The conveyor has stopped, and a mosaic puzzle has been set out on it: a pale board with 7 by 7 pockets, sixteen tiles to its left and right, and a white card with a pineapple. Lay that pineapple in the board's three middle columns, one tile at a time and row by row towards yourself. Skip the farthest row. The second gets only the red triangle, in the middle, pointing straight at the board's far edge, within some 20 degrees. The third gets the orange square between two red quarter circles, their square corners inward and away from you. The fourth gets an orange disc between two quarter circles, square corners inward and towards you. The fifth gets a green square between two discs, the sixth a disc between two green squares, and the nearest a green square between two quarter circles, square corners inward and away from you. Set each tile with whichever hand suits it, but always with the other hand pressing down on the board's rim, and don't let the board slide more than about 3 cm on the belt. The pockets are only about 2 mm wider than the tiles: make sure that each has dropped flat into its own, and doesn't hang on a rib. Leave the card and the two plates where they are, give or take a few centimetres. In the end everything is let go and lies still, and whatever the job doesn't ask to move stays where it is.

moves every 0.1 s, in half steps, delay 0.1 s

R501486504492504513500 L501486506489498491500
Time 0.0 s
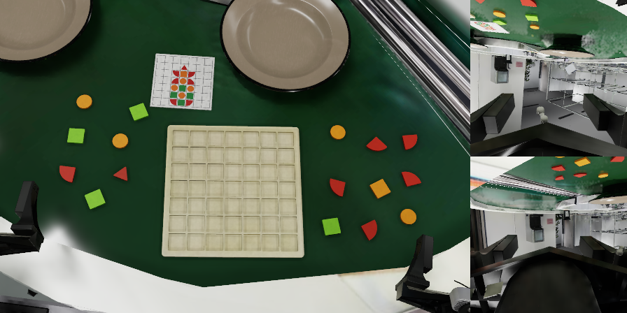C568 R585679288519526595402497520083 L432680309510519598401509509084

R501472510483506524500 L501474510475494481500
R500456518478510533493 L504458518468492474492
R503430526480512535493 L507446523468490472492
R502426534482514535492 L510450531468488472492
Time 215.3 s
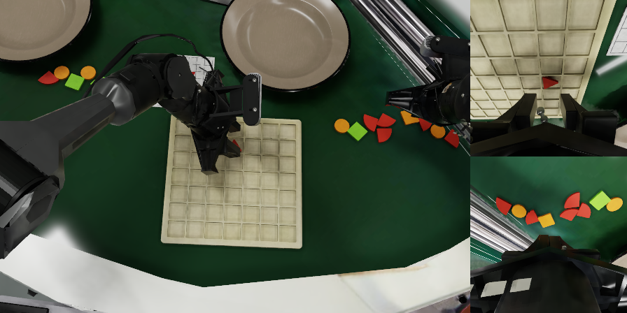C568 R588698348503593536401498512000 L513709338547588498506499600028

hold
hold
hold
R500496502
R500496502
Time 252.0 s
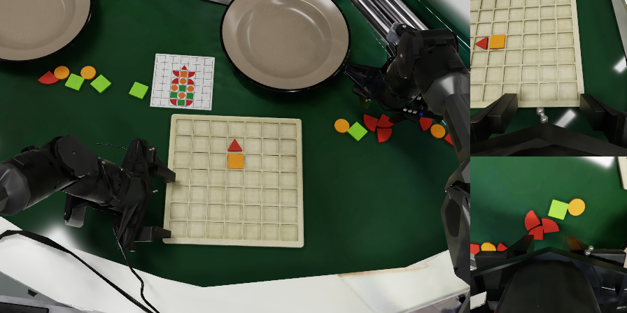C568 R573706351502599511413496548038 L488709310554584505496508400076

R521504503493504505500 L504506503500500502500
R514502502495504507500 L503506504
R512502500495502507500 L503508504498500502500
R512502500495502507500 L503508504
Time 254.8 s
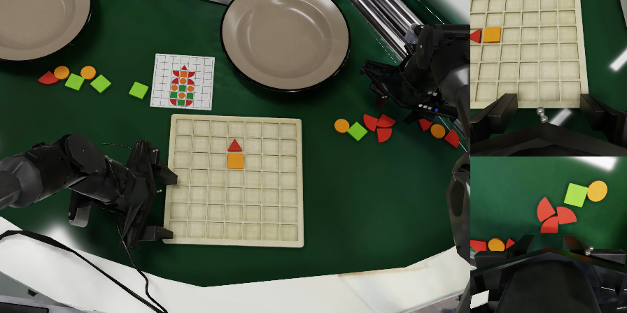C568 R581711353501600505415498552039 L488713311551586502496504400076

R496530497492500501500 L499516496494500503500
R493526495492500501500 L497516492494500503500
R493524493492500503500 L494520489493500505500
R491514495 L494518489493502505500
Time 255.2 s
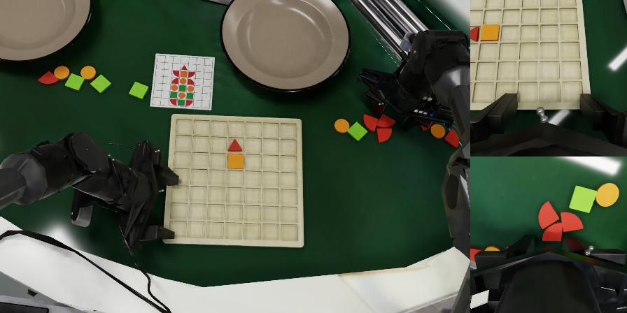C568 R581716352501600501415500552039 L489714311551586501497503400076

R491514495 L492522487491500505500
R493518493494500503500 L492528483489500506500
R493518491492500503473 L492528483489500506500
R492520489492500503473 L492526483491502505500
R494522485492500503486 L490526483491502507500
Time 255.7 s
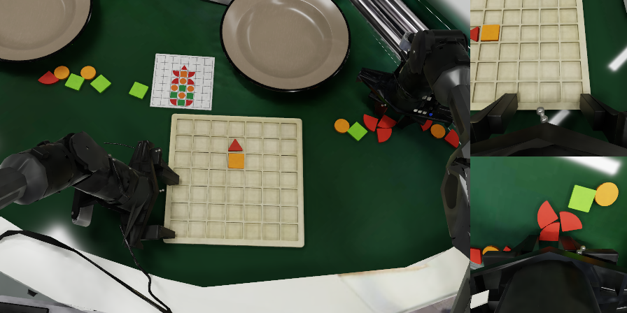C568 R581716353501600502415500552025 L489714311551586501497503400076

R494522485492500503489 L490526483491500507500
R494528483490500501489 L490526483489500508500
R493534481488500502489 L490526483489500508500
R493532481488500504490 L490526483491500507500
R493532481488500504490 L490526483491502507500
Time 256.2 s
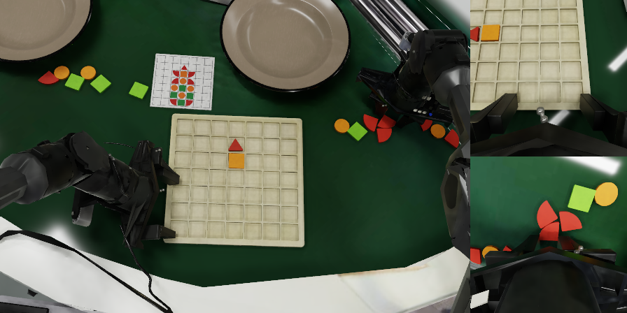C568 R581716353501600502415500552024 L489714311551586501497503400076

R493532481488500502490 L489526481491502507500
R493532481488500502490 L489526481491502507500
R493532481488500504490 L490526483491502507500
R493532481488500504490 L490526483491502507500
R493532481488500502490 L490526483491502507500
R493532481488500502490 L489526481491502507500
R493532481488500504490 L489526481491502507500
R493532481488500504490 L490526483491502507500
R493532481488500502490 L490526483491502507500
R493532481488500502490 L489526481491502507500
R493532481488500504490 L490526483491502507500
R497502490496500501490 L489528481489502508500
R500474498504500499490 L487530480489502508500
R500474498506500499490 L487528480489502508500
R498466498506500501490 L487528480489502508500
R497462496506500501490 L487530480489502508500
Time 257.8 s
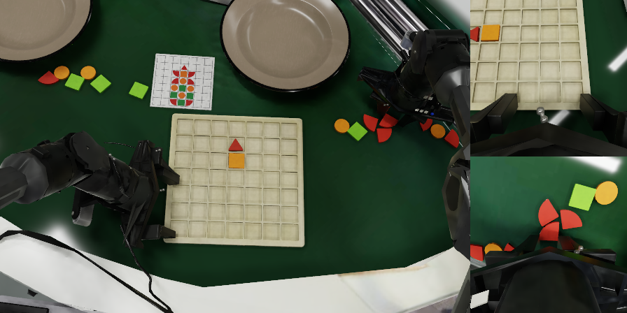C568 R581714353502600504414500552024 L489714311551586501497503400076

R467466492502486502490 L487530480489502508500
R438470490498472502490 L487528480489502508500
R418478487494460503490 L487528480489500508500
R403482485492454503490 L487530480489500508500
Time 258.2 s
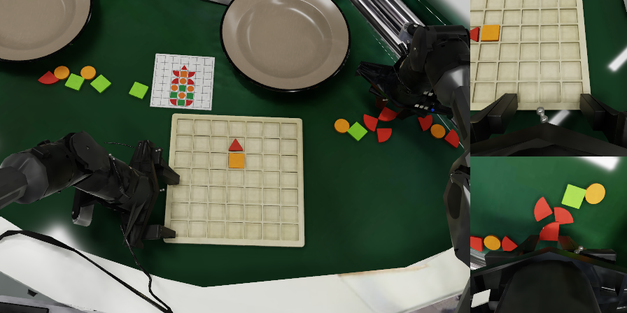C568 R577710354502600507411499545024 L489714311551586501497503400076

R432484487492468503490 L487528480489500508500
R438484490494470503490 L487528480489502508500
R442486492494472503490 L487530480489502508500
R442488492494472503490 L487528480489500508500
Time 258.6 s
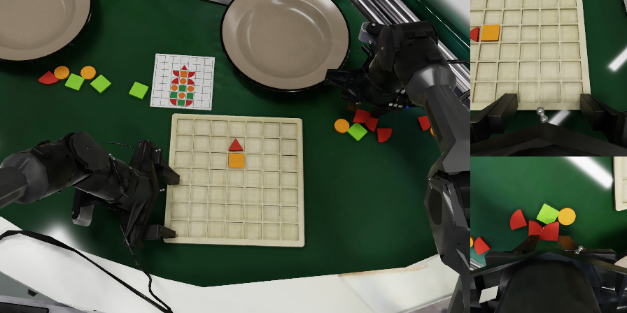C568 R566709352501600505404500527024 L489714311551586501497503400076

R457492492495480505490 L487528480489500508500
R458498489493482505490 L487528480489500508500
R462500489492484503490 L487530480489502508500
R464502489492484503490 L487530480489500508500
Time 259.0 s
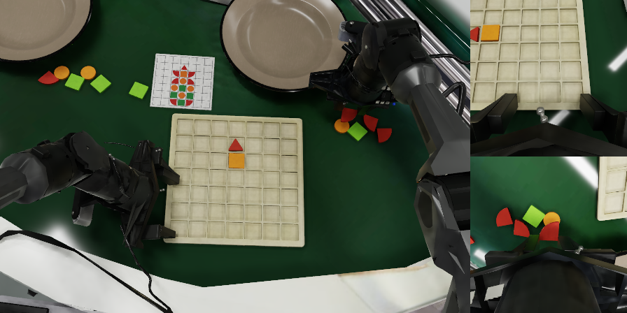C568 R560708352501600505401500515024 L489714311551586501497503400076

R466500488492486503490 L487528480489500508500
R468500490493488505490 L487528480489502508500
R468500490493488505490 L487528480489500508500
R470500490492488503490 L487528480489500508500
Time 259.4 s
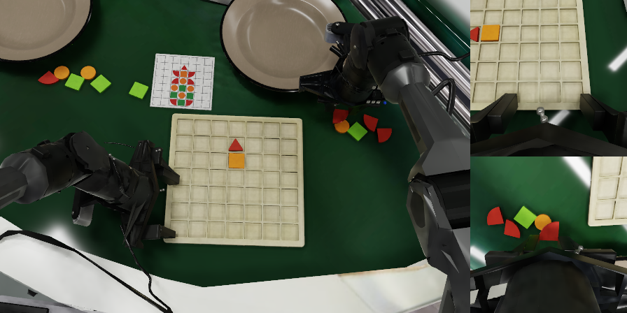C568 R557708352500600504400500509024 L489714311551586501497503400076

R470500490492488503490 L487530480489500508500
R476498489494492503490 L487530480489500508500
R482498488495494505490 L487528480489502508500
R489498489495496505490 L487528480489502508500
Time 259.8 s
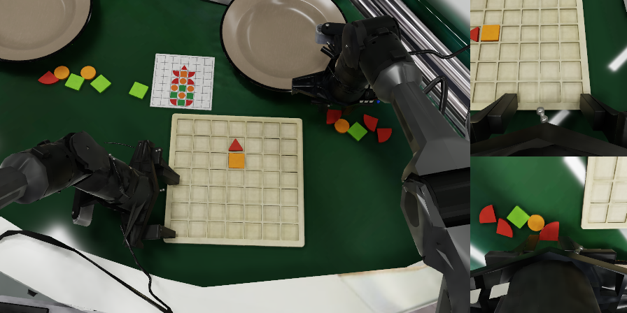C568 R554708352500600503400500504024 L489714311551586501497503400076

R489498489494498503490 L487528480489500508500
R490498489494498503490 L487528480489500508500
R490498489494498503490 L487530480489500508500
R489498489495498505490 L487530480489500508500
R489498489495498505490 L487528480489502508500
R489498489495498505490 L487528480489502508500
R490498489494498503490 L487528480489500508500
R490498489494498503490 L487528480489500508500
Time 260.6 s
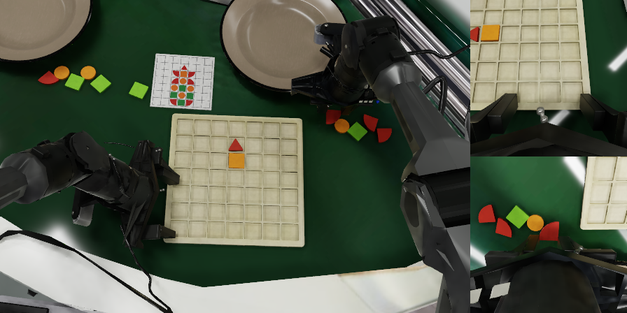C568 R554708352500600503400500503024 L489714311551586501497503400076

R493498491 L487528480489500508500
R493496493 L487530480489500508500
R491498493 L487530480489500508500
R493498495 L487528480489502508500
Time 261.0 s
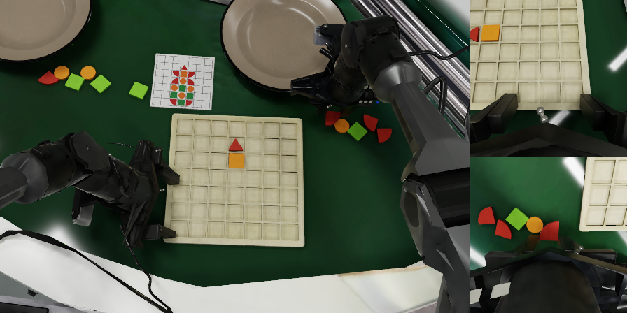C568 R554708351500600502400500503024 L489714311551586501497503400076

R494498497 L487528480489502508500
R494498497 L487528480489500508500
R494498497 L487528480489500508500
R494498497 L487530480489500508500
R494498497 L487530480489500508500
R496500497 L487528480489502508500
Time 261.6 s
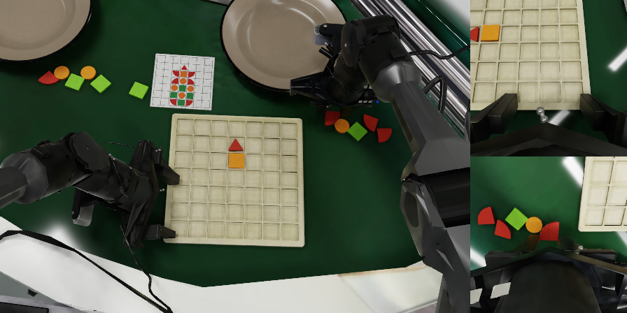C568 R553708351499600501400499503024 L489714311551586501497503400076

R497500496 L487528480489502508500
R497500496 L487528480489500508500
R496500497 L487528480489500508500
R497500496 L487530480489500508500
R497500496 L487530480489500508500
R497500496 L487528480489502508500
R497500496 L487528480489502508500
R497500496 L487528480489500508500
R497500496 L487528480489500508500
L487530480489500508500
L487530480489500508500
L487528480489500508500
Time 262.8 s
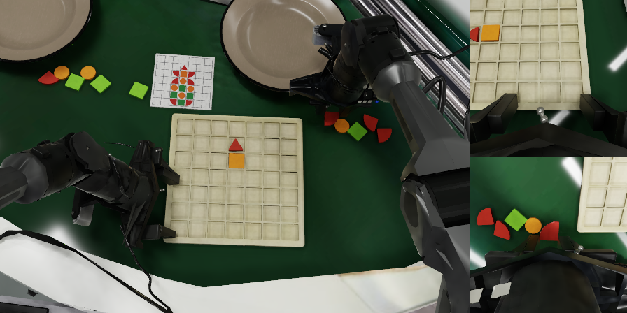C568 R553708351499600501400499503024 L489714311551586501497503400076

L487528480489502508500
L487528480489500508500
R472494490510502497490 L487528480489500508500
R446488477521506493490 L487530480489500508500
R445486479523506493490 L487528480489500508500
R439484484530506496490 L487528480489502508500
R437486482534506498490 L487528480489500508500
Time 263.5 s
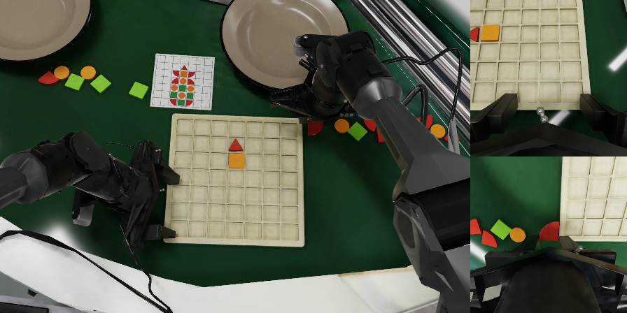C568 R545707346502600507400501503024 L489714311551586501497503400076

R454490488530506498490 L487528480489500508500
R448492489531504502490 L487530480489500508500
R440496486531502506490 L487530480489500508500
R448498491527502506490 L487528480489502508500
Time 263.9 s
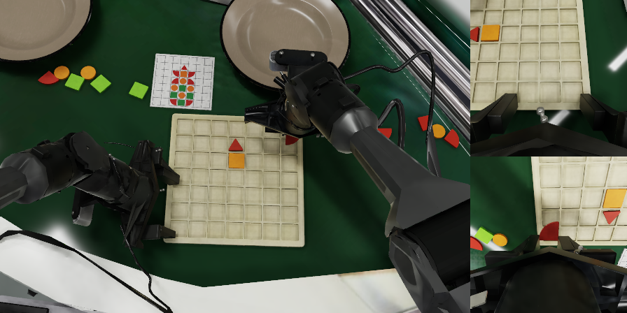C568 R535706341503598521400502505024 L489714311551586501497503400076

R451500494525500509490 L487528480489502508500
R455500496523498509490 L487528480489500508500
R459500497521498509490 L487528480489500508500
R464500501519498510490 L487530480489500508500
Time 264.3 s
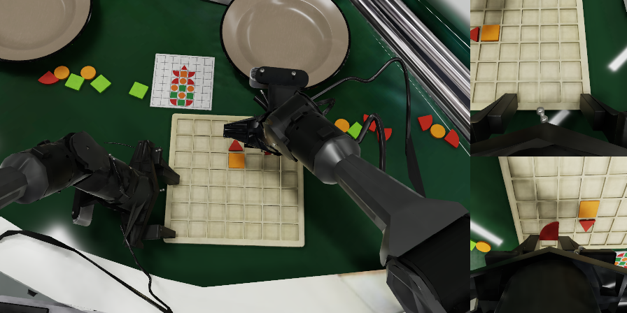C568 R527707337500595530400498505024 L489714311551586501497503400076

R470498504517498510490 L487528480489500508500
R481504509511500505490 L487528480489500508500
R487508512506500501490 L487528480489500508500
R494514513502500498490 L487530480489500508500
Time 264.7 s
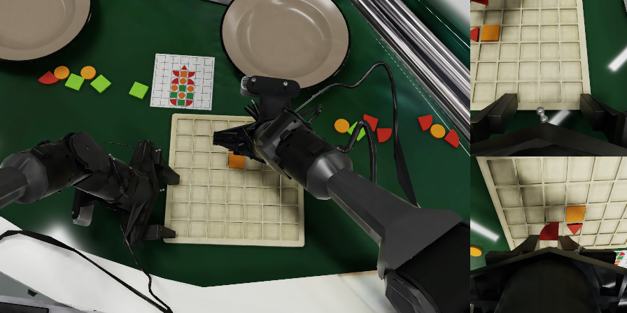C568 R524707336497594535400495506024 L489714311551586501497503400076

R496518513499498496490 L487528480489500508500
R496520515499498494490 L487528480489502508500
R496516513 L487528480489500508500
R496510513 L487528480489500508500
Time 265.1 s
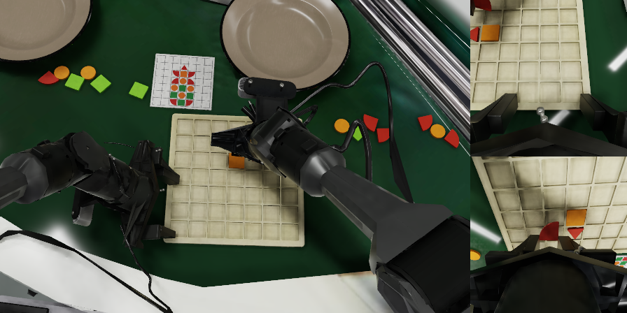C568 R523710336499594533400497506024 L489714311551586501497503400076

R498506512 L487530480489500508500
R498502514 L487528480489500508500
R498502514 L487528480489502508500
R498502514 L487530480489500508500
R498502512 L487528480489500508500
R498500512 L487528480489502508500
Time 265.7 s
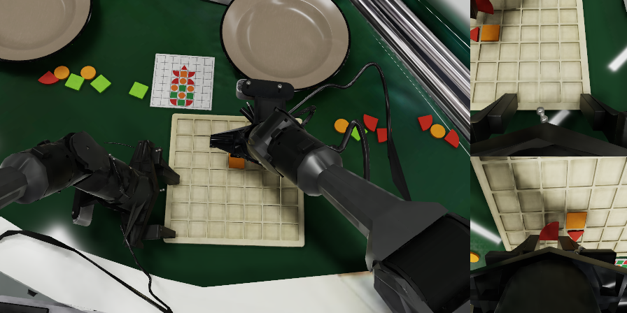C568 R523711336500595532400498506024 L489714311551586501497503400076

R498500512 L487530480489500508500
R495500511 L487528480489500508500
R495500511 L487528480489500508500
R495500511 L487530480489500508500
R495498511 L487530480489500508500
R495500511 L487528480489502508500
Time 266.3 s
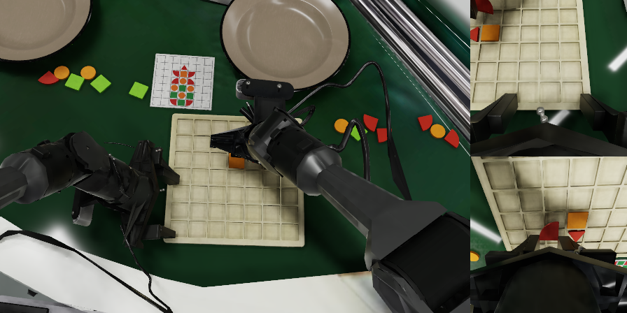C568 R523711336500595532400499505024 L489714311551586501497503400076

R495498509 L487528480489502508500
R495498509 L487528480489500508500
R495498509 L487530480489500508500
R495498509 L487530480489500508500
R497500508 L487528480489500508500
R497500506 L487528480489500508500
R497500506 L487530480489500508500
R497500504 L487530480489500508500
